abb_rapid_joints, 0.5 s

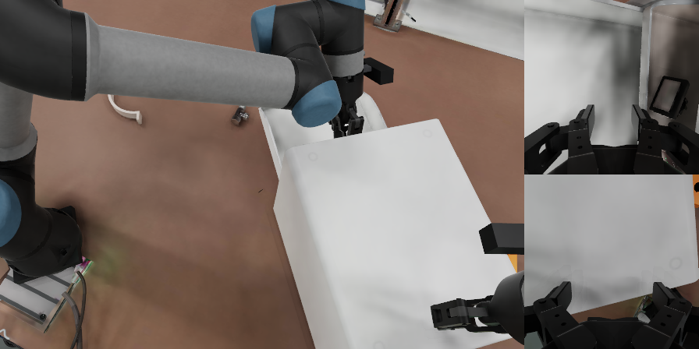R joints -203 -117 117 -88 -90 17, 141 -239 322, -3 -2 -100, 39 -92 1, 85. L joints -185 -58 84 -116 -123 0, 421 2 168, -43 -33 -84, -65 -53 54, 40. Camera -1 -1 832, 39 18 -90, 41 -91 0
T_ROB_R: MoveAbsJ [-203.2,-116.8,116.7,-88.1,-89.9,16.6], vmax, fine, tool0;
T_ROB_R: g_MoveTo 84.9;
T_ROB_L: MoveAbsJ [-185.3,-58.0,84.3,-115.7,-123.1,0.2], vmax, fine, tool0;
T_ROB_L: g_MoveTo 40.3;

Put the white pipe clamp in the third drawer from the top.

T_ROB_L: MoveAbsJ [-183.8,-62.9,86.9,-114.5,-121.2,-4.0], vmax, fine, tool0;
T_ROB_L: g_MoveTo 29.8;
